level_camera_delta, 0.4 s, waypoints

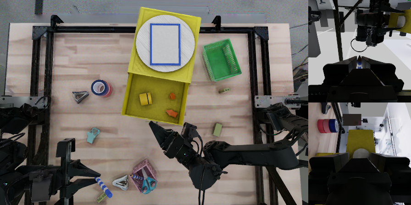R 3 517 -28, -74 1 67, -1 -100 0, 44. L -143 446 -158, 100 0 0, 0 1 100, 9. Camera 699, 2 100 8, 100 -2 0

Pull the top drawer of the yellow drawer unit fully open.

R500498499500500500475 L500500500500500500491
